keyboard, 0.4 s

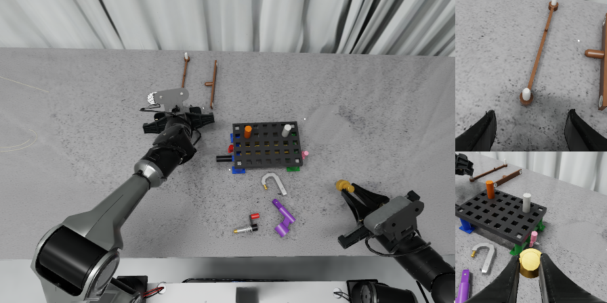R 251 579 143, -44 37 82, 86 -11 50, 14. L -125 680 381, -13 64 75, 98 -2 19, 57. Camera 740, 0 93 37, 100 0 0

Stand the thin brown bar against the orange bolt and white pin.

R> x14
